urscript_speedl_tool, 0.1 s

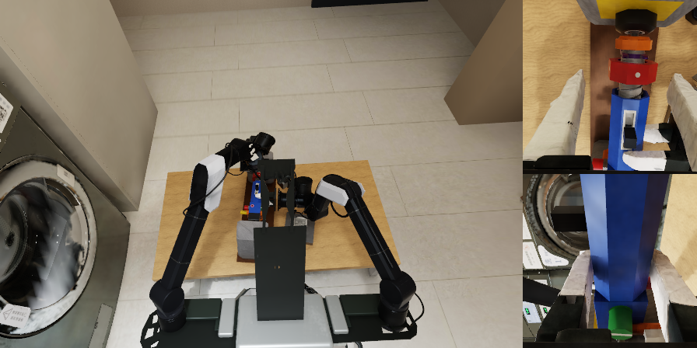R -38 1001 555, -100 2 9, 2 100 0, 42. L -49 934 654, 1 90 43, 100 0 -3, 66. Camera 1439, -2 83 56, 100 3 0

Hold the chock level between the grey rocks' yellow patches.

speedl(in_tool([0.000, 0.000, 0.000, 0.01, 0.00, -0.03]), a=5) # right
rq_move(255) # right
speedl(in_tool([-0.065, 0.007, 0.046, 0.02, -0.17, 0.10]), a=5) # left
rq_move(92) # left
